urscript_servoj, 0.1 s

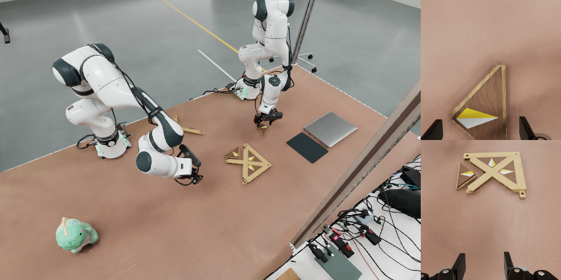R joints 12 12 5 -123 51 130 -114, 522 -238 191, -7 61 -79, 99 10 -1, 48. L joints -15 5 -9 -162 7 167 -11, 329 376 29, 0 1 -100, -33 -94 -1, 85. Camera 1061 -512 1104, -56 36 -75, 53 85 1
servoj([0.2145, 0.2101, 0.0823, -2.1400, 0.8858, 2.2742, -1.9912]) # right
rq_move(119) # right
servoj([-0.2693, 0.0922, -0.1539, -2.8260, 0.1300, 2.9125, -0.2003]) # left
rq_move(13) # left

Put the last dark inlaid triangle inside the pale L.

rq_move(120) # right
servoj([-0.2668, 0.1300, -0.1354, -2.8226, 0.1667, 2.9554, -0.2201]) # left
rq_move(12) # left
